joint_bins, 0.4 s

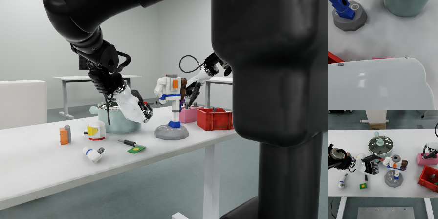R joints 65 -37 3 68 -78 6 -12, 512 -231 74, -2 65 -76, 100 3 -1, 32, tips -67 132 180, -67 178 195, -65 125 142, -84 131 131, -103 137 119. L joints -63 29 -10 -71 -48 21 31, 456 42 113, 62 -79 0, -1 -1 -100, 14, tips 38 118 194, 42 166 209, 45 124 155, 66 127 146, 87 134 139. Camera -271 556 254, 75 -64 -18, -65 -76 0

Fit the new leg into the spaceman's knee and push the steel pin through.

127 128 128 129 127 125 127 0 129 132 126 127 121 127 128 128 128 128 128 128 128 128 128 128 128 128 128 128 128 128 0 128 128 128 128 128 128 128 128 128 128 128 128 128 128 128
